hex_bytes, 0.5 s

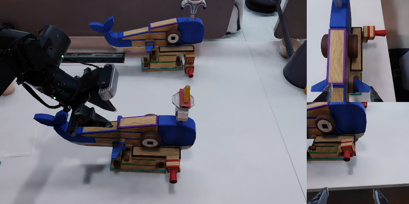R 74 511 136, 3 44 90, 100 0 -4, 49. L -91 468 350, 69 72 -2, -5 1 -100, 41. Camera 707, 1 77 64, 100 -1 0

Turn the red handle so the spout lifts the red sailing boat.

done
